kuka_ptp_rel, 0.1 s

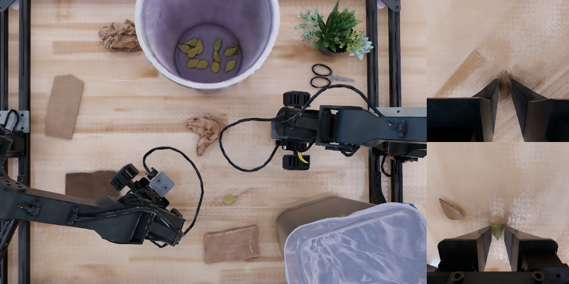R joints -7 81 31 -20 -2 -6, 26 -199 12, 0 34 -94, -100 2 0, 15. L joints -23 115 74 -46 -7 -66, -122 114 12, 10 -9 -99, -72 -69 0, 14. Camera -12 -25 856, 2 -1 -100, -1 -100 1

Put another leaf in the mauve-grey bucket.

R: PTP_REL {A1 -0.05, A2 -2.01, A3 2.23, A4 -4.57, A5 -0.01, A6 -0.01}
R: GRIP(0.0)
L: PTP_REL {A1 0.28, A2 -1.36, A3 1.73, A4 -3.23, A5 -0.01, A6 0.36}
L: GRIP(0.0)
